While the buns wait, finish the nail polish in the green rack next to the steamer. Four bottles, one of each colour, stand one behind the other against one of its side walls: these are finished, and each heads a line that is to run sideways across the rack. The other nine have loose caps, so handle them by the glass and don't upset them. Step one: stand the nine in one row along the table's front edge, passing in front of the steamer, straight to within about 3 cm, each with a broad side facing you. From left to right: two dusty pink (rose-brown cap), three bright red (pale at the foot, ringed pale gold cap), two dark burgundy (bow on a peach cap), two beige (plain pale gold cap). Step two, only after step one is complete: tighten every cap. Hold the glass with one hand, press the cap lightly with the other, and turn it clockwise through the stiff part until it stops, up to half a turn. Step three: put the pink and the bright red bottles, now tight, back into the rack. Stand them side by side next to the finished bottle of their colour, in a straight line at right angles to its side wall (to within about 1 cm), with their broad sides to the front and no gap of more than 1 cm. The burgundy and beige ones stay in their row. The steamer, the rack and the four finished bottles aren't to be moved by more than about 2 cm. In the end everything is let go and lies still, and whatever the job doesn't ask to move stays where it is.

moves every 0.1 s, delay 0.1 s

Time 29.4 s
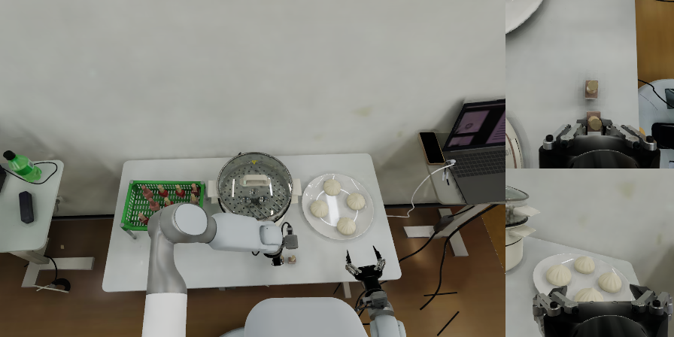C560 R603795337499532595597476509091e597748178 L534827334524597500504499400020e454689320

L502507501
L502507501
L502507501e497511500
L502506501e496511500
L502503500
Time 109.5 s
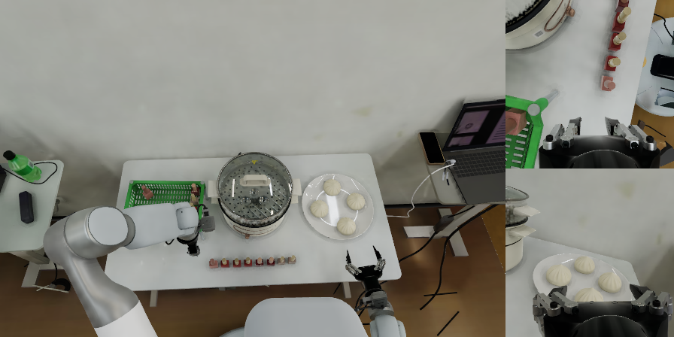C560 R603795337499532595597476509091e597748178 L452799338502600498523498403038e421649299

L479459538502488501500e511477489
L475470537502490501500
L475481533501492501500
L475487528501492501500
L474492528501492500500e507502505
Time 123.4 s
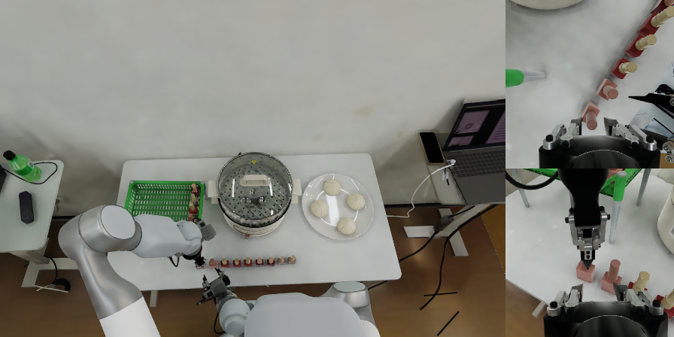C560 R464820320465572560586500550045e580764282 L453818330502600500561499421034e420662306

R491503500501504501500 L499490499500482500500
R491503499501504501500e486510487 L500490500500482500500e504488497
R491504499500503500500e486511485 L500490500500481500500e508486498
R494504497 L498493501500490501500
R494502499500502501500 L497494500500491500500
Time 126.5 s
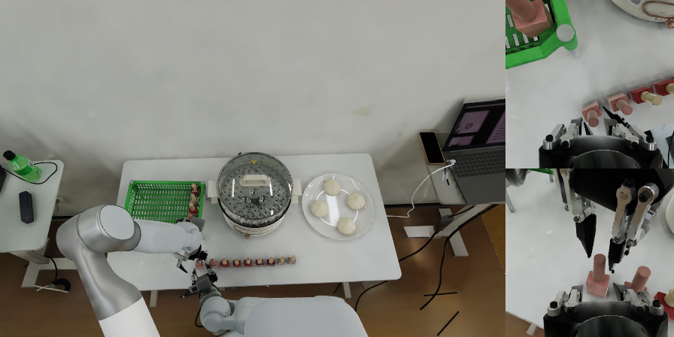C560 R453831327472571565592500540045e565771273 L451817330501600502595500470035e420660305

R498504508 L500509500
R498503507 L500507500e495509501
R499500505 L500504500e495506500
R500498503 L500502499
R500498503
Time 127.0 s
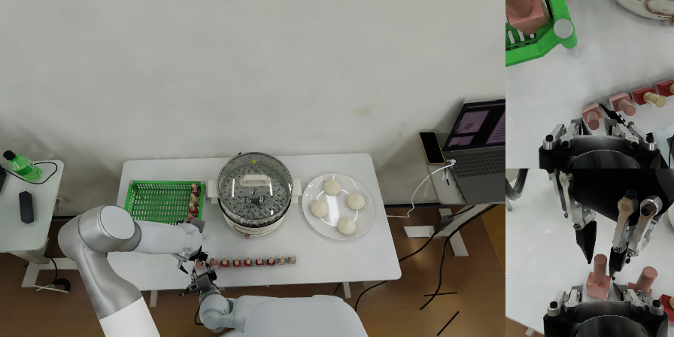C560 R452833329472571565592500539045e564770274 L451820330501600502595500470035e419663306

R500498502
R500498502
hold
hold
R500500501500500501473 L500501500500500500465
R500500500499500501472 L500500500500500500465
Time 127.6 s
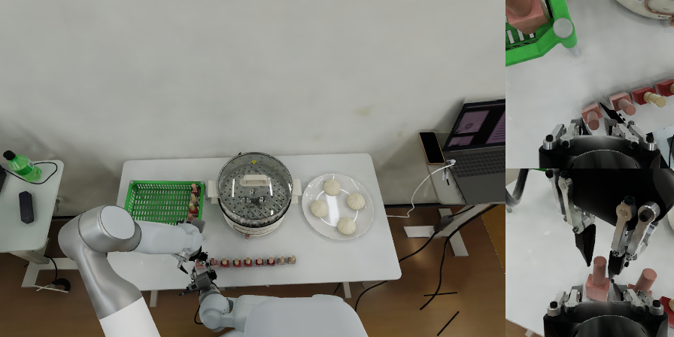C560 R452832329472570565592501539041e564770274 L451820329501600502595500470029e419663306

R501500500500500500481 L500500500500500500476
R501500500500500500482 L500500500500500500485
R501501500500500500482 L500500500500500500485
R501501500500500500482 L500500500500500500485
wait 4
L500500500500516500490
L499502500500532500490
L499502499499537500490
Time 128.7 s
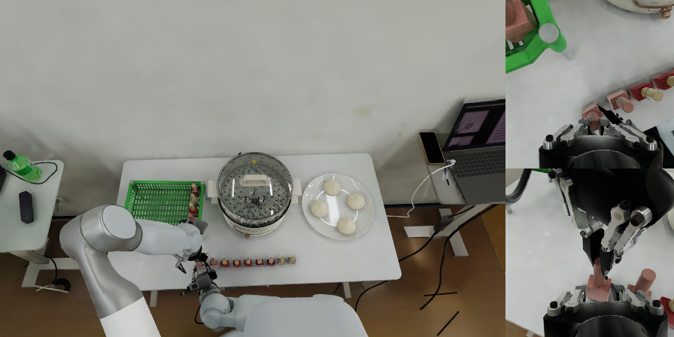C560 R452832330471570565592501539036e564770274 L452820330502600502589499454015e421663306

L498501499499537500490
L498499500500536501490
L498498500500536501490
L499498499500537500490
L499500500500537500490e505498501
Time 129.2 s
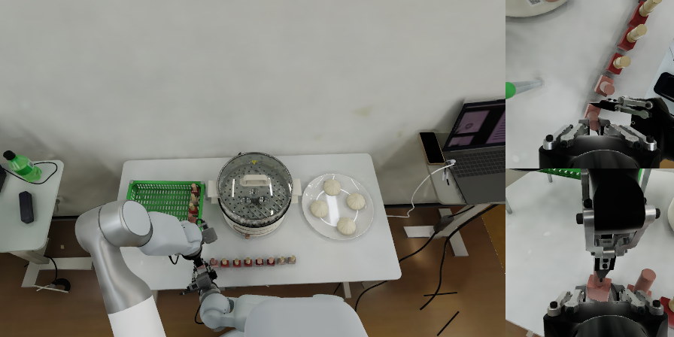C560 R452832330471570565592501539036e564770274 L453820330502600500532499405015e429660309

L498502500500537500490e501502501
L499504500500536500490
L499505500500536500490
L500500500500500500490
L500500500500500500490
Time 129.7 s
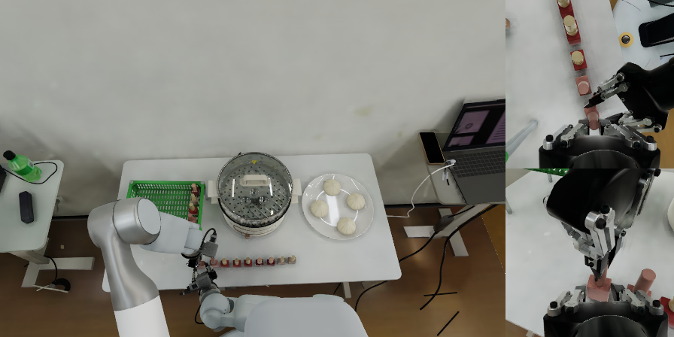C560 R452832330471570565592501539036e564770274 L454820330502600499482499402015e434659310

L500500500500509500490
L500500500500505500490
hold
hold
R500500500500500500514 L500500500500500500521
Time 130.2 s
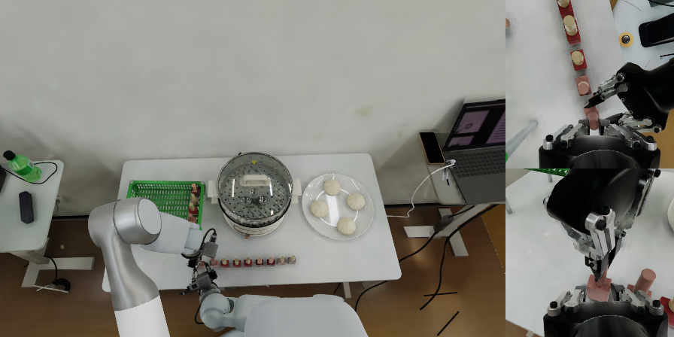C560 R452832330471570565592501539036e564770274 L454821330502600499478499403015e434659310

R500500500500500500506 L500500500500500500521
L500500500500500500518
L500500500500500500506
hold
hold
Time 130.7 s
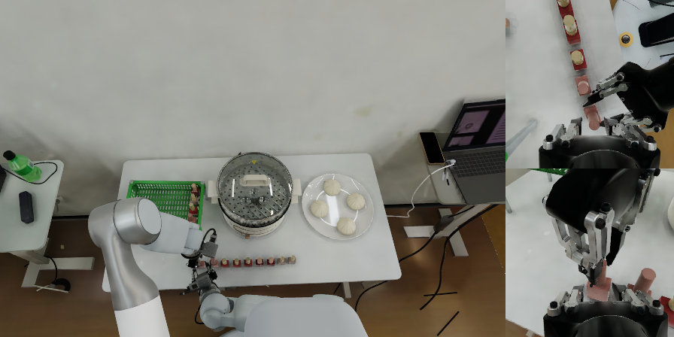C560 R452832330471570565592501539041e564770274 L454821330502600499478499403035e434659310

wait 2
R502494495 L500500500500499500500
R504488489 L500500500500497500500
R504486485 L507500501500492500500e484506498
R505486484 L514499502500487500500e481509498
R507487486499501500500 L521500500500485499500
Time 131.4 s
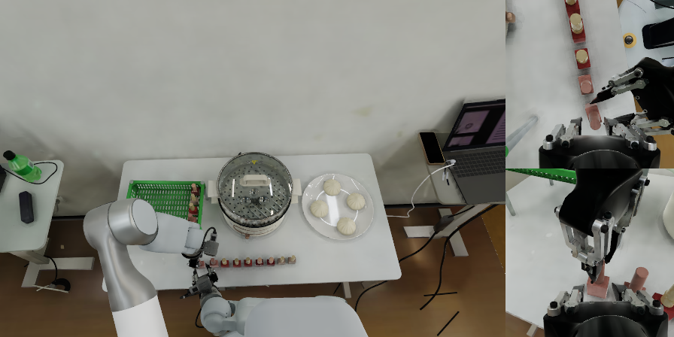C560 R454828326472570566592501539041e566771272 L455820331502600499486499401036e432660310

R508488486499503500500 L520500500500486499500
R513494492499508500500e500508481 L519500500499487500500
R517499498500511501500e498510476 L518500500499486500500
R518502499499512501500 L519500502500486500500e496509502
R519503499499512501500 L518500500500486500500e498508502
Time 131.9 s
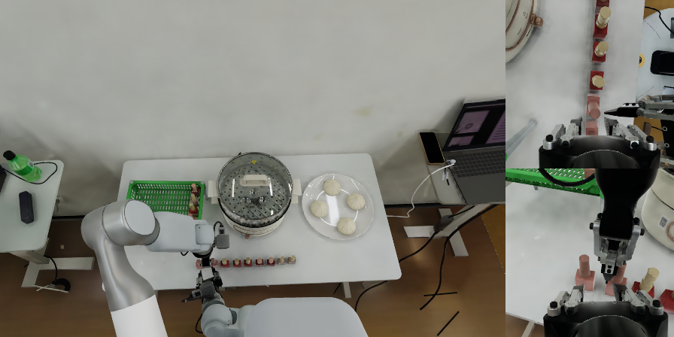C560 R461824323480570569596500528041e567774266 L463820331502600499512499401036e429664310

R515504504499511501500 L512500500500472500500
R512508506499510500500e492506482 L505500500500458500500
R506510510500506500500e492505485 L501501498500458499500
R500512506 L502501497500466499500e499500500
R499510507 L502501496499472500500e510494502
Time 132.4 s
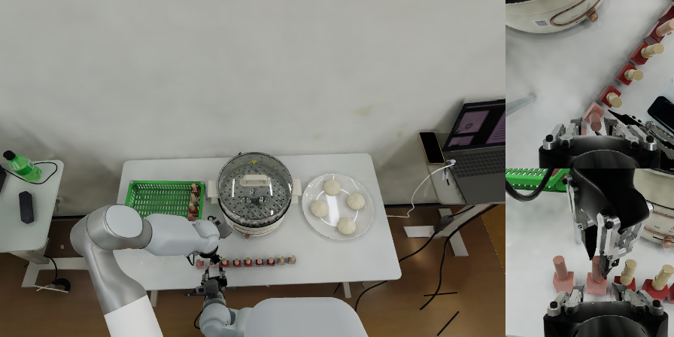C560 R467828326490570571599501513041e564776260 L466820332502600501566499425036e422669309

R499505505 L498499501500485501500
R499502506 L499499501500488500500
R498502507 L500499501500484500500e503497500
R498503508 L501500500500483500500e504498501
R498504508e497501497 L499500500500484500500
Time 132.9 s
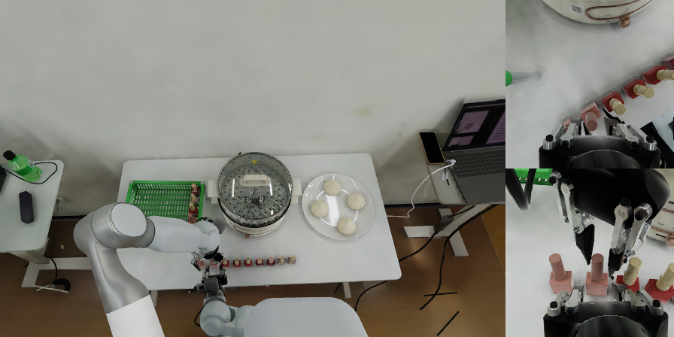C560 R467831329490570570599500513041e564776260 L466820331502600501587499451036e424668309

R498504507e497501497 L499500500500483500500
R499504503 L501500499500487500500
R499502501 L502500498500495500500
L501501498
L501501498
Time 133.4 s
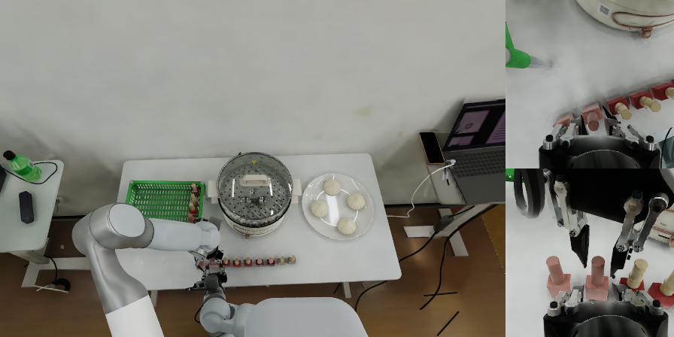C560 R467832331490570571599500513041e563776260 L465820331501600502595500470036e423668309

L501500498
L501500499
hold
R500500500499500500476 L501500500499500500464
R500500500500500500476 L500500500499500500464
R500499501500500500483 L500500500500500500475
R500499500500500500486 L500500499500500500485
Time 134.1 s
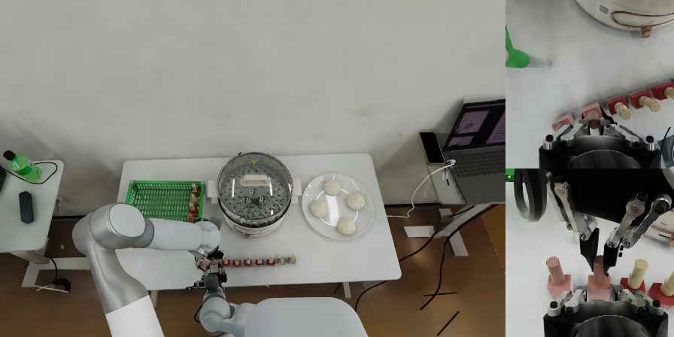C560 R467832331490571570599501513032e563776260 L466820331501600502595499470015e423668309

R500499500500500500486 L500500499500500500485
R499499500500500500486 L500500500500500500485
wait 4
L500500500500516500490
L500501500500532500490
L500501500500537500490
L500500500500537500490
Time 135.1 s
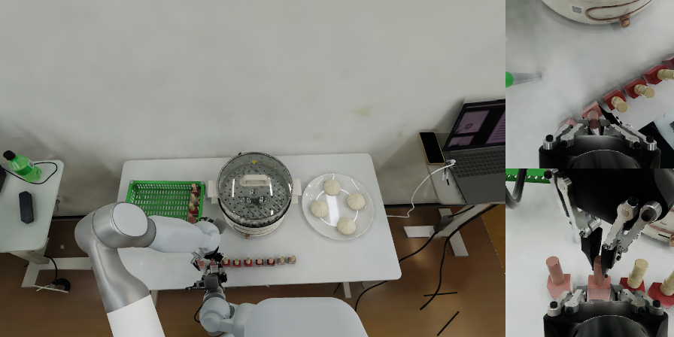C560 R467833331491571570599500513032e563776260 L466820331502600501582499442015e425667310

L499498500500537500490
L500498500499536500490
L501499500500536500490e520491503
L501501500500537500490
L501502499500537500490
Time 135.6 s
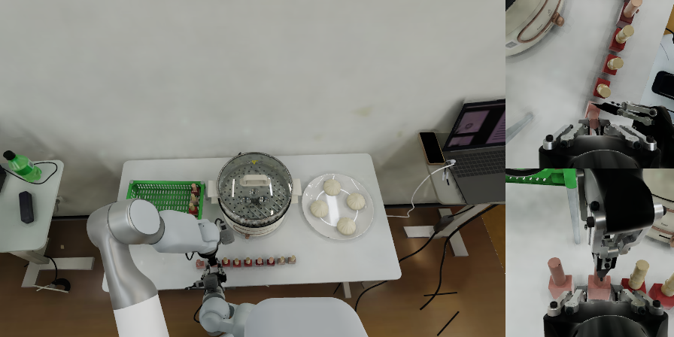C560 R466832331491571570599501513032e562776260 L467820332502600500526500403015e432663311

L501503499500537500490e505502502
L501502499500537500490e498504501
L502502499499536499490
L502501499499537500490
L501499499500538500490e501500500
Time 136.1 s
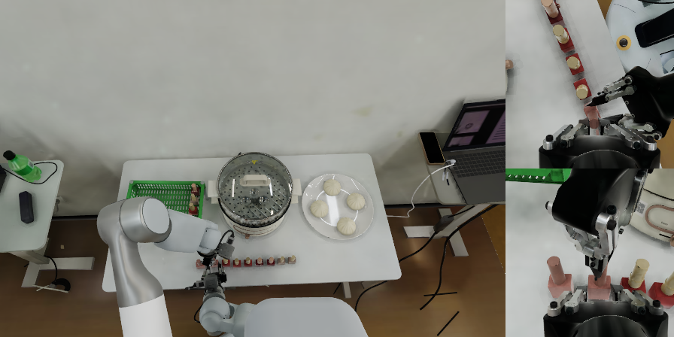C560 R467833331491571570599501513032e562776260 L468821331502600499458499409015e438662312

L500497499500538500490e490501498
L501498499499536499490
L501501498499536500490
L500500500500500500490
L500500500500500500490
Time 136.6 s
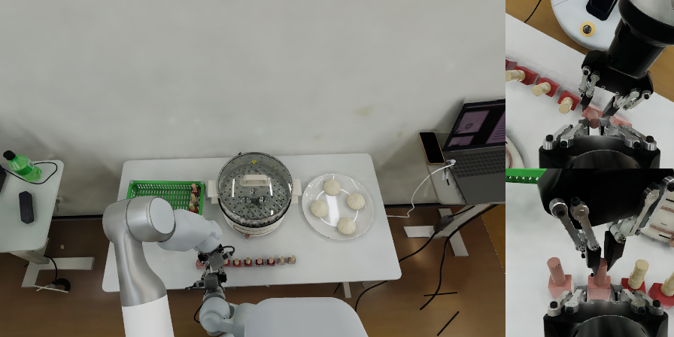C560 R466832331490571570599501513032e562776260 L468820331500600498415499448015e440661313

L500500500500509500490
L500500500500505500490
hold
hold
hold
R501500500500500500514 L500500500500500500522
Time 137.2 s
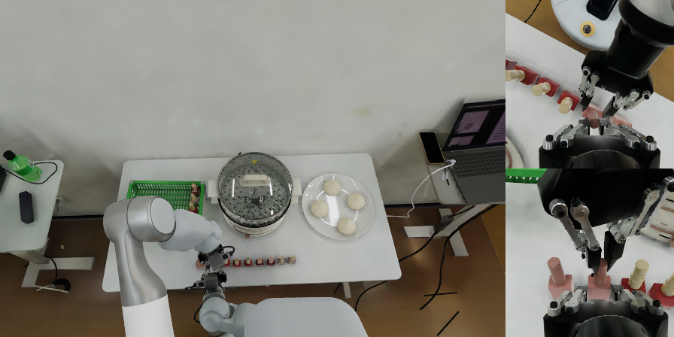C560 R466832331490571570599501513032e562776260 L468820331500600498413499451015e441661313

R501500500500500500508 L500500500500500500521
R501501500500500500506 L500500500500500500518
L501500500500500500505
hold
hold
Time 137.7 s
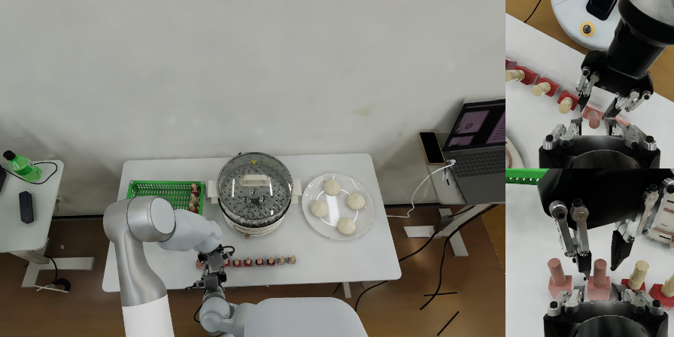C560 R466832331490570570599501513040e563776260 L468820331500600498413499451035e440661312

hold
R501497496 L500500500500484500500
R501493492 L500500500500467500500
R500490488 L500501499500462500500e461517496
R500491488 L502501500500462500500e458520495
R500491488 L504501499499461498500
R501491489 L503500500500462499500
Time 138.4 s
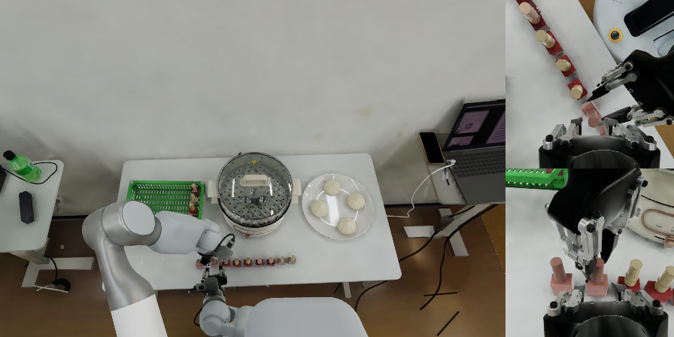C560 R467828328491570570599501513040e564776258 L467820331501600498455499411035e428666311

R500495492e502501495 L501500501500478500500e486508497
R505497495500501500500e503502493 L509500499500489499500
R505499496e504500501 L507500500500494500500e503501502
R508498496499502500500 L509499499500492500500e507500503
R510498499500503500500 L512499500500488500500
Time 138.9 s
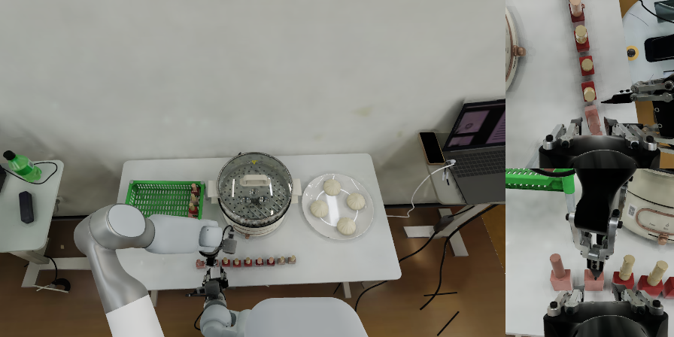C560 R469826325492571570599501511040e565776257 L469820331502600499487499401035e423670310

R507498501e505499505 L508498501500492500500e506499502
R509501500500502500500 L510499500500492500500e509498503
R511499502501502500500 L511499501500488500500
R514500502500503500500 L514498501500487500500
R514501501500504500500 L515499500500486500500e515496505
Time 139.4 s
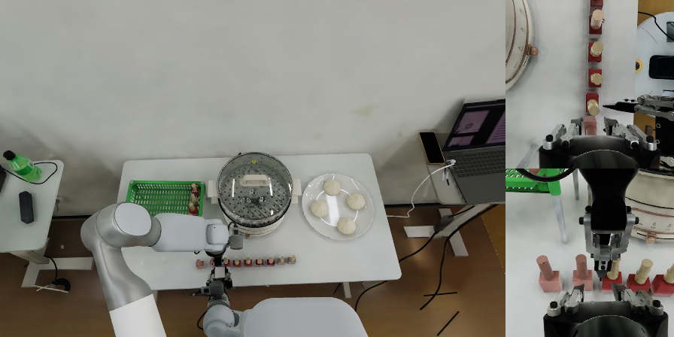C560 R474826325495570571600501507040e567776258 L475819332502600499507499400035e426671311

R514502501500504500500 L515498500500486500500e521492505
R510505503 L507498503501473501500
R507507506 L499499503501458501500
R504508508e500502491 L500501498499458500500e494504499
R503507508e497503490 L502501497499465499500e508494501
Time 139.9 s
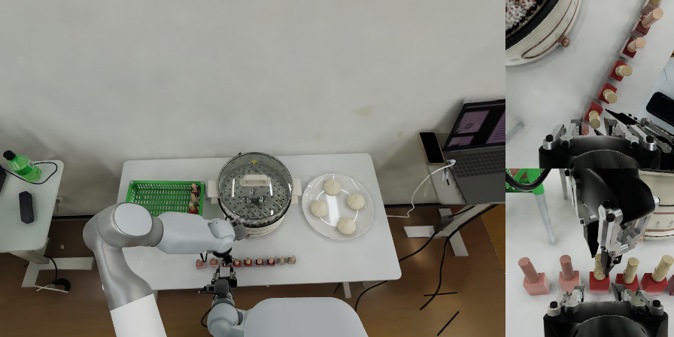C560 R478828327497570571600501503040e570776257 L478819332502600500556499417035e426672312

R501508504 L498500503501472501500
R499504501 L496500501500485501500
R499503502 L500500500500486500500
R498504504 L500500500500478500500e501499500
R499505506 L500501499500474500500e497502499
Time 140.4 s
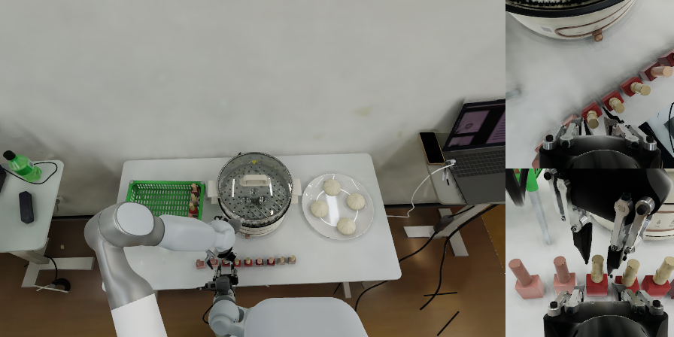C560 R479831329497570571600500503040e569777255 L478819331502600501586499448035e427671312

R499503506e496501495 L498500500500479501500
R499501504e496502494 L500500499500490500500
R498501499
R498500498
R498500499
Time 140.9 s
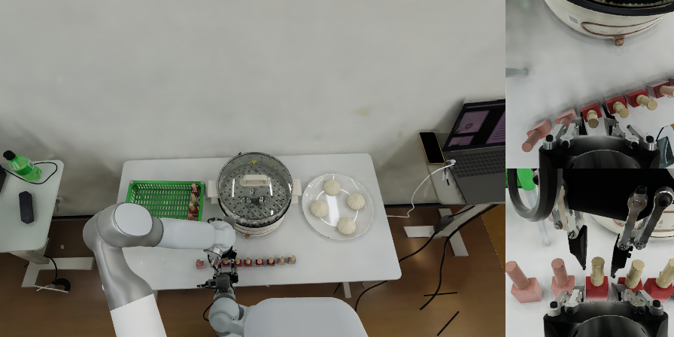C560 R479832331498570571600501503040e569777254 L477819331501600502595499470035e426672312

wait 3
R500500499500500500477 L501500500500500500465
R500500500500500500477 L500500500500500500465
R500500500500500500484 L500500500500500500476
R500500500500500500487 L500500500500500500486
R500500500500500501487 L500500500500500500486
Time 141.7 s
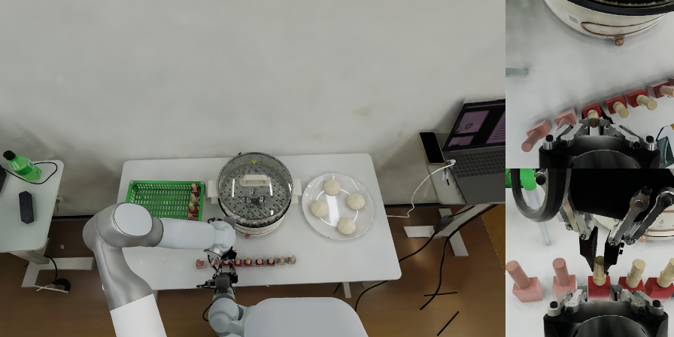C560 R479832331497570571600501503031e568777254 L477819331501600502595499470015e426672312

R500500500500500501487 L500500500500500500486
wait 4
L500500500500508500490
L500502500500516500490
L500503500500519500490
L500502499499520500490
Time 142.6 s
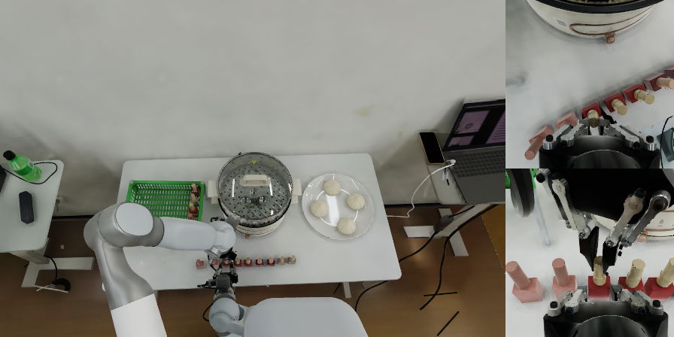C560 R479832331497570571600501503031e569777254 L478819331502600502589499455015e426672312

L499500499499519500490
L499498499500519500490
L499497499500519500490
L499499499500519500490e517488502
L499502499500520500490e521489503
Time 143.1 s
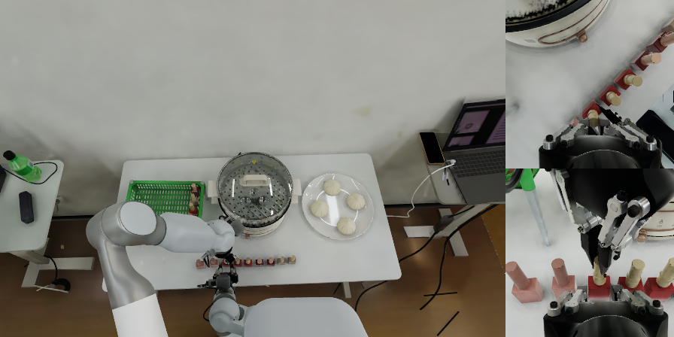C560 R479832331497570571600501503031e569777254 L478819332503600501568499427015e429670312

L499503499500520501490
L500504499499519501490
L500503500499519500490
L500502500500519500490
L500500499500519500490
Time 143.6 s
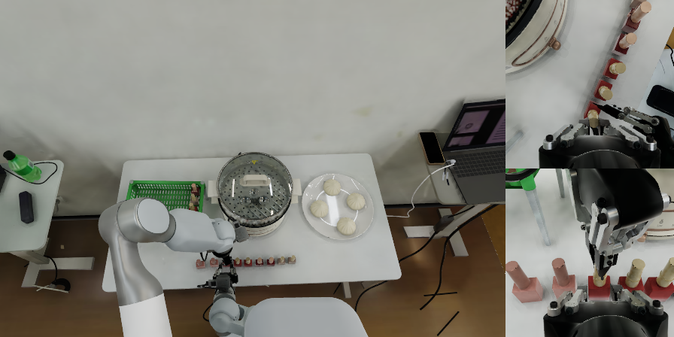C560 R479832331497570571600501503031e569777254 L479820332502600500537499407015e437666314

L500498499500520500490
L500498499500520500490
L500500499500519500490
L500502499500519500490e498503501
L500503499500519500490e493506501
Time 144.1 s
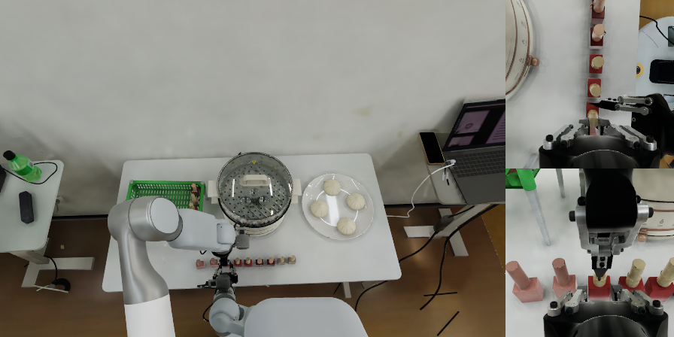C560 R479832331497570571600502503031e569777254 L479820332502600499502499400015e442664314

L501503499500519500490
L501502499499527500490
L501501499499535500490e501501500
L500499499500537500490e494502500
L501502498500559500490e497504501
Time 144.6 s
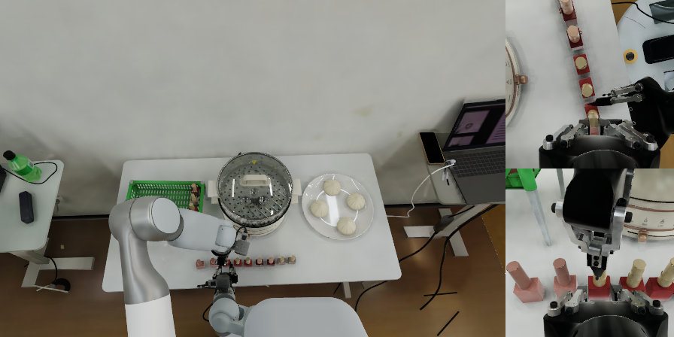C560 R479832331497570571600502503031e569777254 L479820332501600499470499405015e443663314

L501503498499557500490
L501503498499547500490
L500500500500500500490
L500500500500500500490
L501500500500511500490
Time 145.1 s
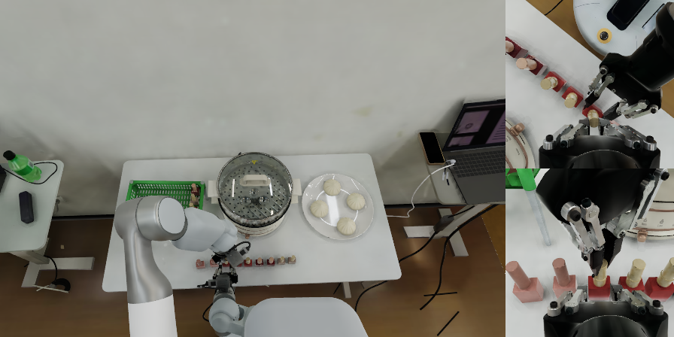C560 R479832331497570571600502503031e569777254 L480820331501600498421499438015e445663314

L501500500500506500490
hold
hold
R500500500500500499514 L501500500500500500522
R500500500500500499509 L501500500500500500522
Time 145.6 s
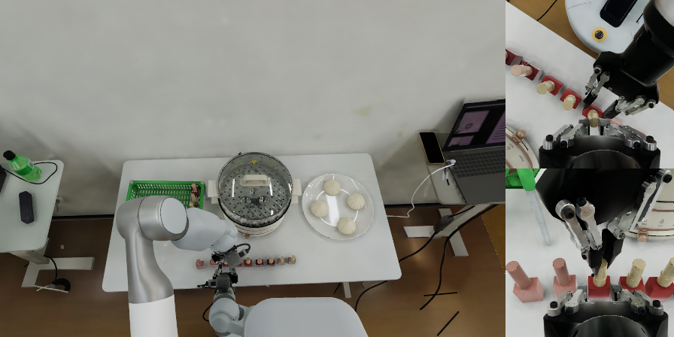C560 R479832331497570571600501503032e569777254 L480820331500600498417499444016e446662314

R500499500500500500506 L500500500500500500518
L500500500500500500505
hold
hold
hold
